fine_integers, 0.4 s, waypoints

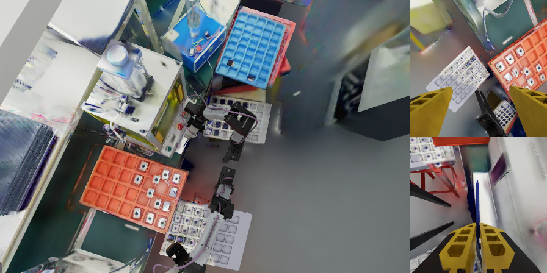R 274 -89 46, 25 53 -81, 97 -20 17, 5. L 113 504 246, 39 15 -91, 79 -55 25, 94. Camera 94 191 1327, 7 -22 -97, -95 -32 0
27441,-8916,4647,-20954,-18089,-8238,547,11278,50393,24621,26389,14511,6473,9440

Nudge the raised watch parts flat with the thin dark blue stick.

29958,944,14887,-18804,-24546,-7230,0,11280,50393,24632,26380,14500,6494,9440
